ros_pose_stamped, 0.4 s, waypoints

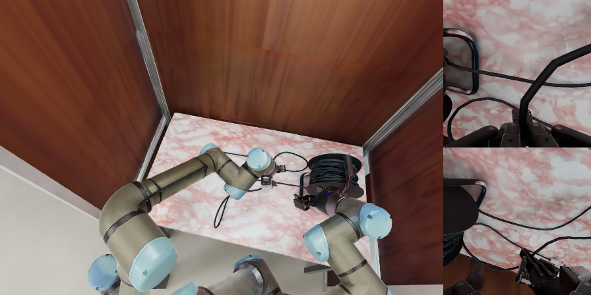R 396 -336 339, 47 30 -83, -53 85 0, 87. L 530 -228 180, 33 -28 -90, -11 94 -33, 7. Camera 40 -106 1181, 49 11 -87, 22 -98 0
right_pose: {position: {x: 0.3962, y: -0.3357, z: 0.3395}, orientation: {x: -0.263, y: 0.920, z: 0.081, w: 0.280}}
right_gripper: {position: 0.0865}
left_pose: {position: {x: 0.5297, y: -0.2277, z: 0.1801}, orientation: {x: -0.079, y: 0.972, z: -0.157, w: 0.155}}
left_gripper: {position: 0.0071}

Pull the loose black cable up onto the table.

right_pose: {position: {x: 0.3960, y: -0.3356, z: 0.3396}, orientation: {x: -0.263, y: 0.920, z: 0.081, w: 0.280}}
right_gripper: {position: 0.0863}
left_pose: {position: {x: 0.5229, y: -0.2332, z: 0.0763}, orientation: {x: -0.005, y: 0.994, z: -0.044, w: 0.103}}
left_gripper: {position: 0.0000}
